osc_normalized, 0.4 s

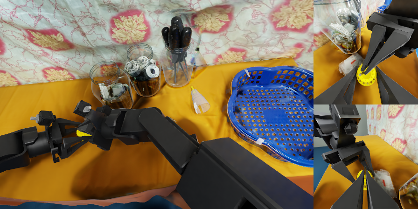R 483 217 86, 5 96 -29, 100 -5 -1, 4. L 483 221 61, 54 -70 -47, -79 -61 1, 45. Camera 309 -53 488, 54 14 -83, 11 -99 -10

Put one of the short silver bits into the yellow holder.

[-0.009, -0.053, 0.046, -0.070, 0.052, -0.092, 0.65, -0.002, 0.000, -0.004, 0.001, 0.002, -0.001, 0.33]
